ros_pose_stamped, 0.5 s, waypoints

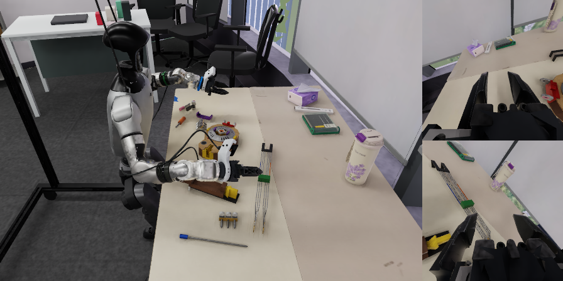R 391 -283 156, 88 34 -33, 47 -68 56, 66. L 343 268 150, 96 1 -27, -5 -97 -23, 35. Camera 257 -963 768, 1 81 -59, 100 -2 0
right_pose: {position: {x: 0.3907, y: -0.2826, z: 0.1558}, orientation: {x: 0.715, y: 0.395, z: 0.572, w: 0.079}}
right_gripper: {position: 0.0658}
left_pose: {position: {x: 0.3431, y: 0.2677, z: 0.1499}, orientation: {x: -0.791, y: 0.091, z: -0.600, w: 0.078}}
left_gripper: {position: 0.0350}

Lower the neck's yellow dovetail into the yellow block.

right_pose: {position: {x: 0.3802, y: -0.2760, z: 0.1517}, orientation: {x: 0.684, y: 0.501, z: 0.526, w: 0.069}}
right_gripper: {position: 0.0663}
left_pose: {position: {x: 0.3738, y: 0.3358, z: 0.1777}, orientation: {x: -0.754, y: 0.032, z: -0.636, w: 0.163}}
left_gripper: {position: 0.0362}
